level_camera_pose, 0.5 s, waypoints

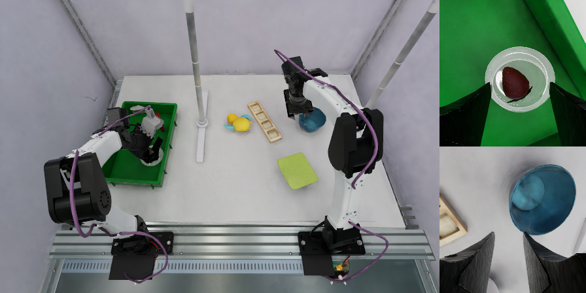R 276 743 561, 26 89 37, 96 -28 1, 34. L -296 800 444, 33 84 42, 78 1 -62, 69. Camera 847, -3 87 50, 100 4 0
R569686390526589537596472501034 L426700361533584542578501438069

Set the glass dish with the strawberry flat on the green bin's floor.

R570691392526589537596472501034 L426703360533584542578500438029
